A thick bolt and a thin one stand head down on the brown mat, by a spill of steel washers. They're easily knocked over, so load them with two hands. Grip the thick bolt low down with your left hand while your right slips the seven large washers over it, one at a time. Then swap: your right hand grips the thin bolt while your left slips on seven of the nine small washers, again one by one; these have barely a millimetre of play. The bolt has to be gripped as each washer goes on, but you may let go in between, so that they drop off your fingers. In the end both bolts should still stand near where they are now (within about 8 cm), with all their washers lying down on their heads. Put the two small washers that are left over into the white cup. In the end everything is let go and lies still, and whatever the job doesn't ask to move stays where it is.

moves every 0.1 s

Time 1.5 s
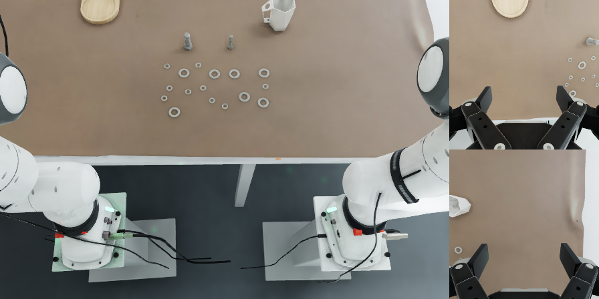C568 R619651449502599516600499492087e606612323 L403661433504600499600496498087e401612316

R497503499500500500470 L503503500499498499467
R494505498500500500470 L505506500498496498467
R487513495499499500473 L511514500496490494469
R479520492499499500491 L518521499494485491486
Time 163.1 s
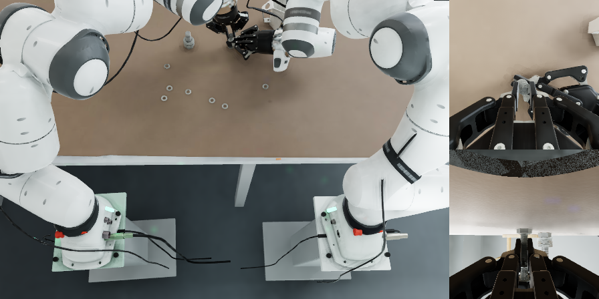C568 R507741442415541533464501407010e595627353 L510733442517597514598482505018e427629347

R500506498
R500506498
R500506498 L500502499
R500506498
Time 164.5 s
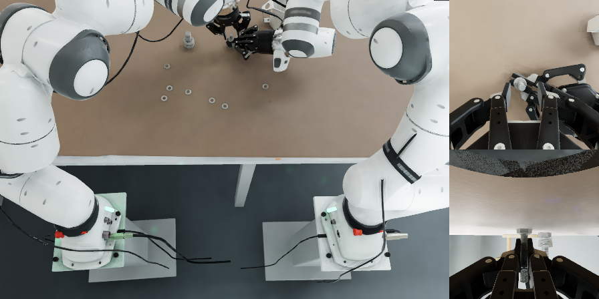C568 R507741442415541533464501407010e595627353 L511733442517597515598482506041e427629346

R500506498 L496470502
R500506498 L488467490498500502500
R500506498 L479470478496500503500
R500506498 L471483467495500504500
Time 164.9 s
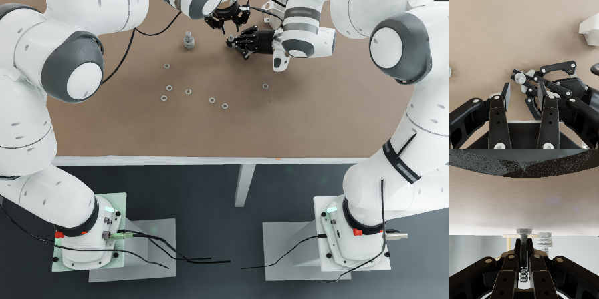C568 R507741442415541533464501407010e595627353 L509725440516598515598483506042e425626343

R500506498 L466496459494500504500
R500506498 L464504456494499504500
R500506498 L463508454494499504500
R500506498 L464508454494499504500
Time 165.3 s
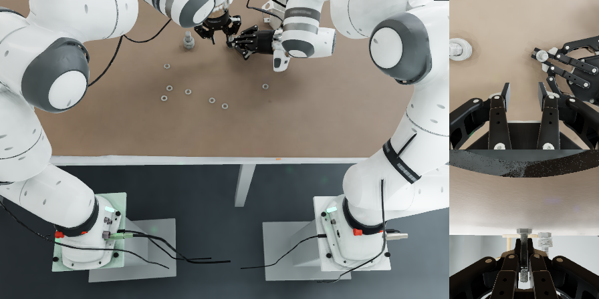C568 R507741442415541533464501407010e595627353 L501727430511599512599489506042e422621336

R500506498 L466507455494499503500
R500506498 L466506455494499503500
R500506498 L466505455494499502500
R500506498 L467505455494499502500
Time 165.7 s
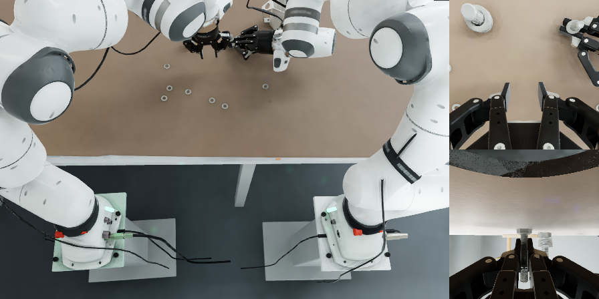C568 R507741442415541533464501407010e595627353 L492730418506600508600494506042e418617329

R500506498 L467505455494499502500
R500506498 L468505455494499502500
R500506498 L470504457494499502500
R500506498 L471505459495499502500
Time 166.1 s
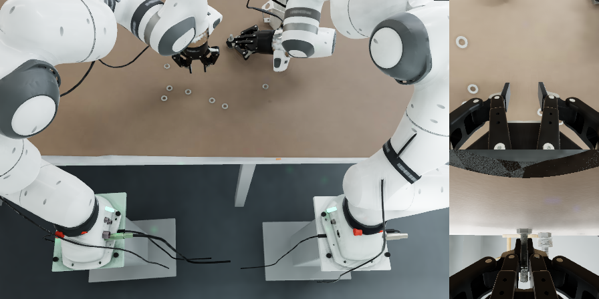C568 R507741442415541533464501407010e595627353 L483734407501600504600498507042e414614322

R500506498 L472506460495499502500
R500506498 L480503470495499501500
R500506498 L486506477496499500500
R500506498 L491510483497499499500
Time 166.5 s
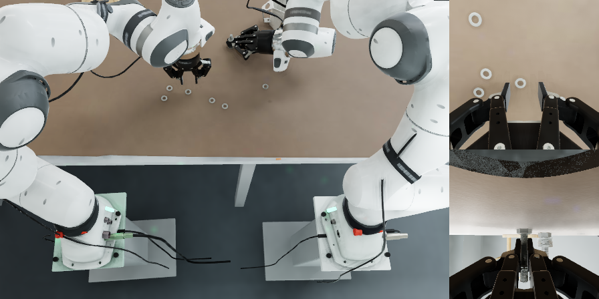C568 R507741442415541533464501407010e595627353 L477737399498600502600502507042e412613317

R500506498 L495515488497499498500
R500506498 L498517492498499498500
R500506498 L500514495498499497500
R500506498 L502513498498499497500
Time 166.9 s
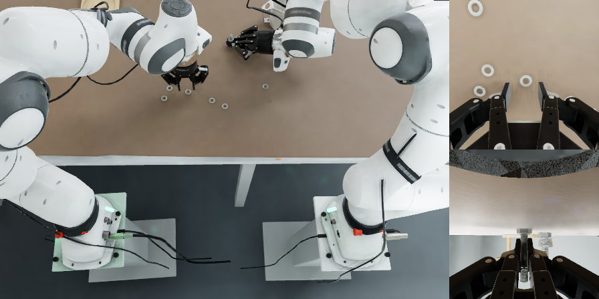C568 R507741442415541533464501407010e595627353 L475741397498600502600502507042e412613317

R500506498 L503512499498499498500
R500506498 L504510500498499498500
R500506498 L505511501498499498500
R500506498 L505512502498499498500
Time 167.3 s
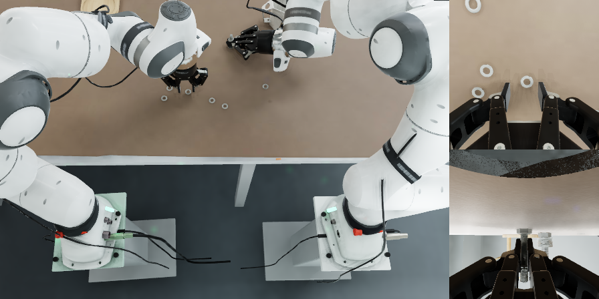C568 R507741442415541533464501407010e595627353 L475743396498600501600502507042e412613318

R500506498 L505511502
R500506498 L504511502
R500506498 L504509502
R500506498 L504508502
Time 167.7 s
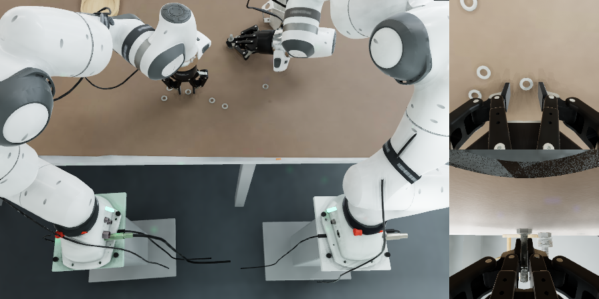C568 R507741442415541533464501407010e595627353 L475745396499600501600501507042e413614319

R500506498 L504507502
R500506498 L504507502
R500506498 L504506502
R500506498 L503505502
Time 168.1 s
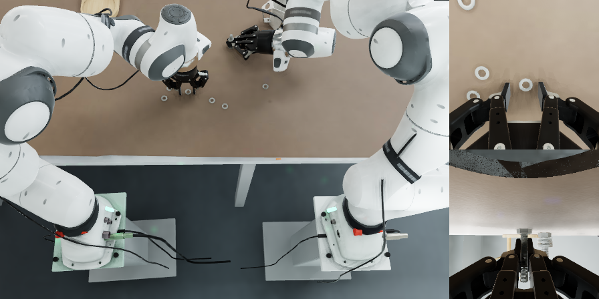C568 R507741442415541533464501407010e595627353 L475746396499600501600501507042e413614320

R500506498 L503504502
R500506498 L503504502
R500506498 L503503502
R500506498 L503502502
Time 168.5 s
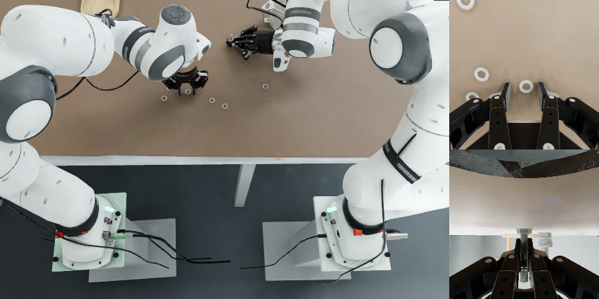C568 R507741442415541533464501407010e595627353 L475747396499600501600501507042e414614321

R500506498 L504501501
R500506498 L504501501
R500506498 L503501501
R500506498 L502501501
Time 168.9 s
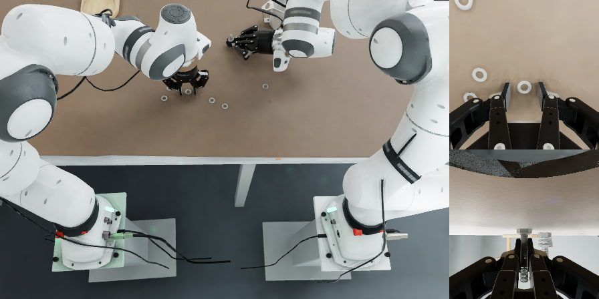C568 R507741442415541533464501407010e595627353 L476747397500600500600500508042e414614321

R500506498
R500506498
R500506498
R500506498
R500506498 L499499499
R500506498 L500498499
R500506498 L499498499500501500460
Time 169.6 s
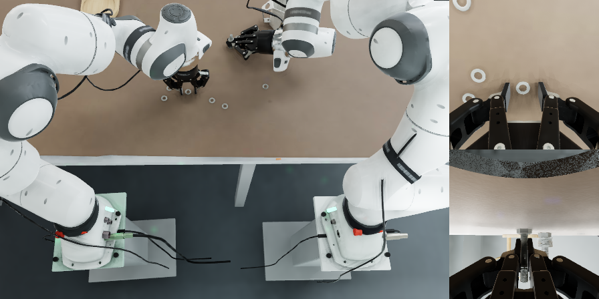C568 R507741442415541533464501407010e595627353 L476747397500600500600500508041e414614321

R500506498 L499497499500501500460
R500506498 L499498499500501500460
R500506498 L499499498499501500476
R500506498 L499499498499501500482
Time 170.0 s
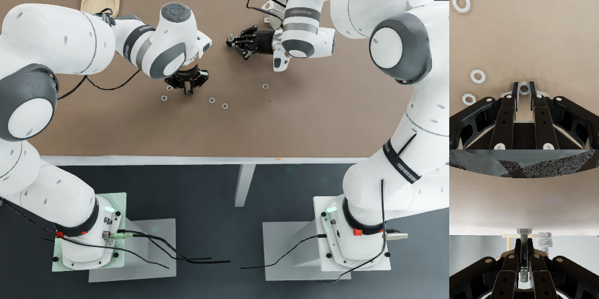C568 R507741442415541533464501407010e595627353 L476747397500600500600500508018e414614321

R500506498 L498499498499500501482
R500506498 L498495498500500501482
R500506498 L498492498
R500506498 L499482499
R500506498 L500473501
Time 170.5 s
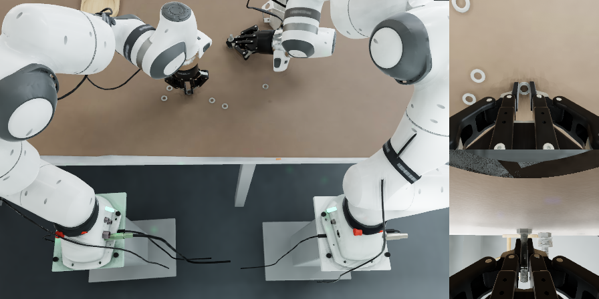C568 R507741442415541533464501407010e595627353 L476746397500600500600500508018e414614321

R500506498 L508466512501500499490
R500506498 L514461521503500497490
R500506498 L519465529504500496490
R500506498 L521470533504500496490
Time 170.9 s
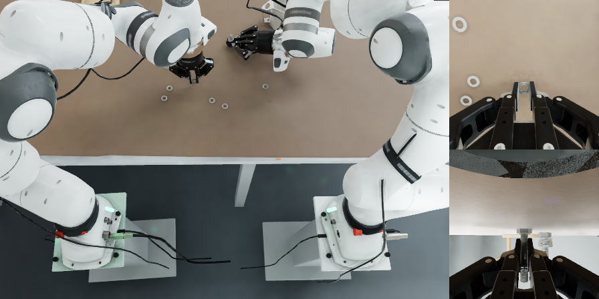C568 R507741442415541533464501407010e595627353 L482738403504600502600496508018e414614322

R500506498 L520478532504500497490
R500506498 L522484534503500497490
R500506498 L525487537503500497490
R500506498 L524489537503500497490
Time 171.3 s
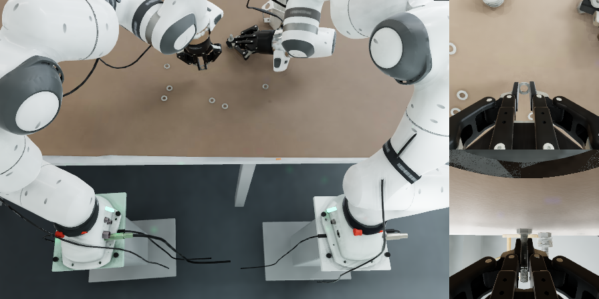C568 R507741442415541533464501407010e595627353 L489733412508599506599491508018e416616325

R500506498 L525488540503500497490
R500506498 L525487542504501497490
R500506498 L523486541504501497490
R500506498 L524485542505501497490
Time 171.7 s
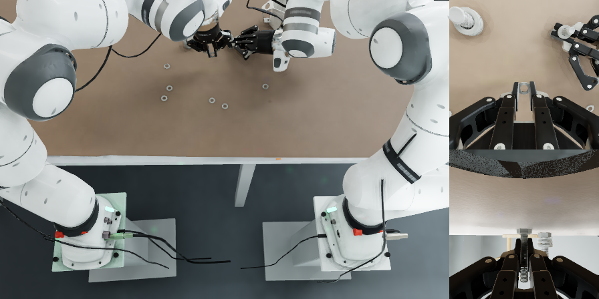C568 R507741442415541533464501407010e595627353 L496730423513599508599487507018e419619332

R500506498 L523485541505500497490
R500506498 L521486537505500498490
R500506498 L518488534504500499490
R500506498 L515490530504501499490
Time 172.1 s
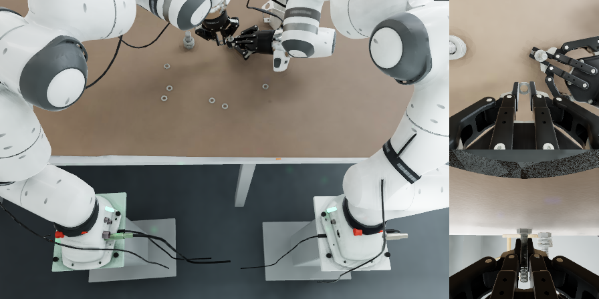C568 R507741442415541533464501407010e595627353 L502728431517598511598482508018e421622337

R500506498 L513490526504501500490
R500506498 L508491519504501501490
R500506498 L507493516503501502490
R500506498 L506494514503501502490
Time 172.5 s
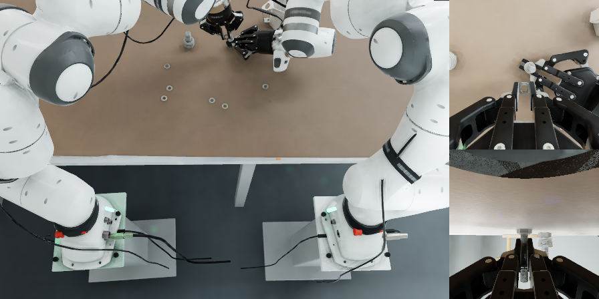C568 R507741442415541533464501407010e595627353 L506727437519597512598480507018e423624341

R500506498 L506494513503501503490
R500506498 L506495512503501503490
R500506498 L505494510503501503490
R500506498 L505495510503501503490
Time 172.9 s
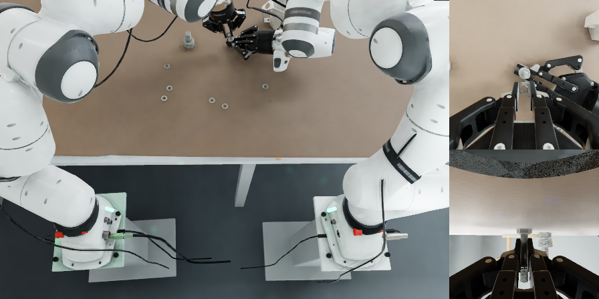C568 R507741442415541533464501407010e595627353 L509728439520597512597479507018e424626343

R500506498 L504495510503501504490
R500506498 L503495509503501504490
R500506498 L502494507503500504490
R500506498 L500493506503500504490
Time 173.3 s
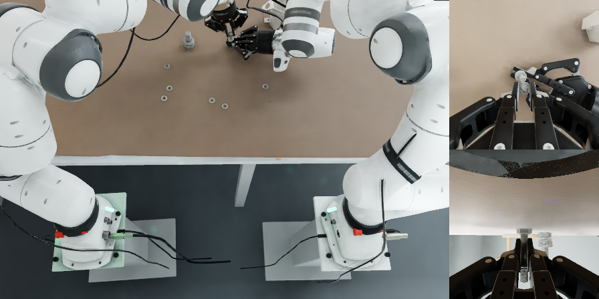C568 R507741442415541533464501407010e595627353 L510728440520597512598479507018e425627345

R500506498 L498493505503500504490
R500506498 L497492505503500504490
R500506498 L497492504503500504490
R500506498 L498493504502499503490
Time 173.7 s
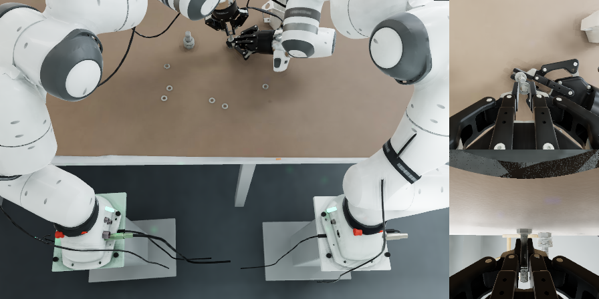C568 R507741442415541533464501407010e595627353 L510727441518597513598481505018e425627345

R500506498 L498495502
R500506498 L498498501
R500506498 L498500500
R500506498 L498500500
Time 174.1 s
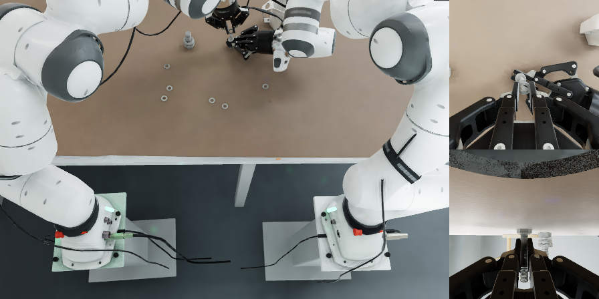C568 R507741442415541533464501407010e595627353 L510726441517598514598482506018e426627345

R500506498
R500506498
R500506498
R500506498
R500506498 L500503500
R500506498 L501505500
R500506498 L501508500
R500506498 L501510500
R500506498 L501512501
R500506498 L501513501
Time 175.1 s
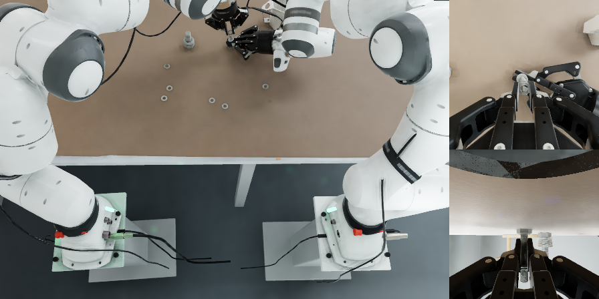C568 R507741442415541533464501407010e595627353 L509728441516598514598483506018e426628345

R500506498 L502512501
R500506498 L502510502
R500506498 L503509503
R500506498 L504508504
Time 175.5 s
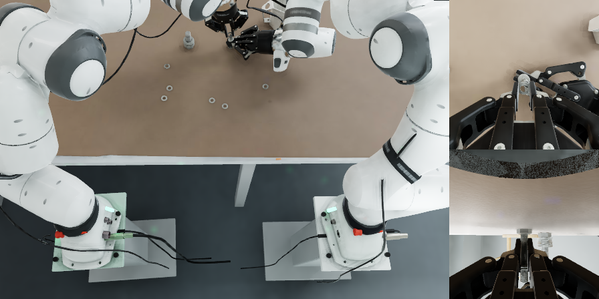C568 R507741442415541533464501407010e595627353 L509730441516598513598484506018e426628346

R500506498 L505508505
R500506498 L506508506
R500506498 L507508506
R500506498 L508508507
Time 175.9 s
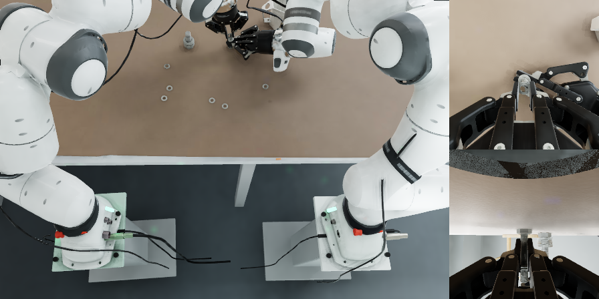C568 R507741442415541533464501407010e595627353 L509731441515598513598484507018e427629346

R500506498 L506508506
R500506498 L504508505
R500506498 L504507505
R500506498 L504507504
R500506498 L504507504
R500506498 L504507504
R500506498 L504507504
R500506498 L504507504
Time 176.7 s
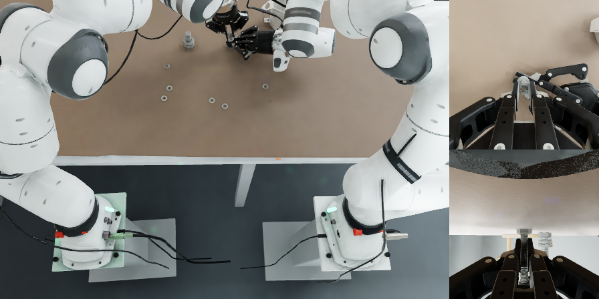C568 R507741442415541533464501407010e595627353 L510732442516598514598483506018e427629347

R500506498 L503507503
R500506498 L502507501
R500506498 L500504500
R500506498
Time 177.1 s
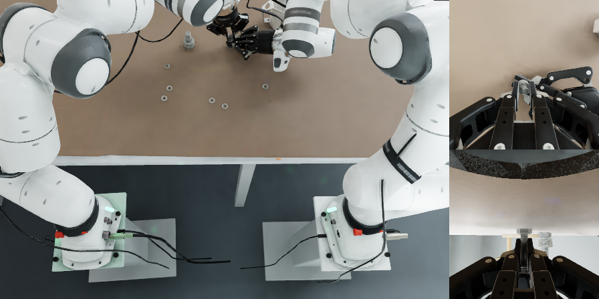C568 R507741442415541533464501407010e595627353 L510735442516598514598483506018e427630348

R500506498 L500495500
R500506498 L500494500
R500506498 L500494500
R500506498 L500494500
R500506498 L500494500
R500506498 L500494500
R500506498 L500495500
R500506497 L500496499
